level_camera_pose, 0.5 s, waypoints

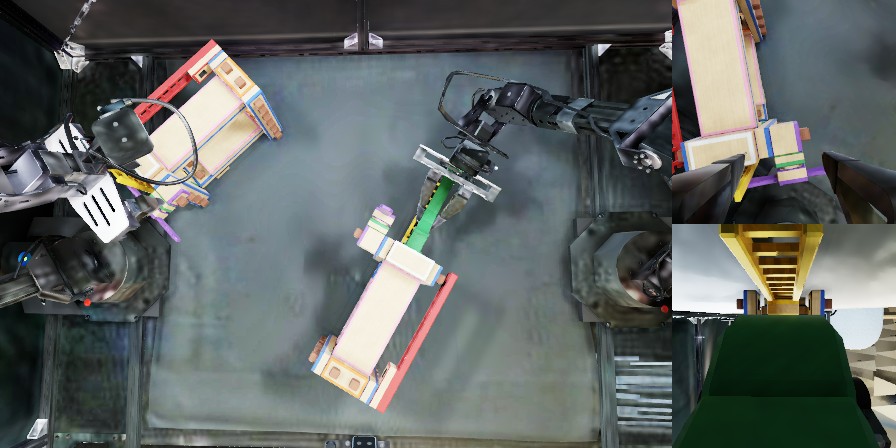R 114 782 88, -50 23 -84, 86 0 -51, 20. L -300 605 120, 26 95 18, 54 1 -84, 56. Camera 862, -6 99 10, 100 6 0
R528695272450523416586500449020 L425651280526595518554501416056

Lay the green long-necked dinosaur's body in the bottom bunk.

R523698263451529417586499449000 L425651280526595518554501416057
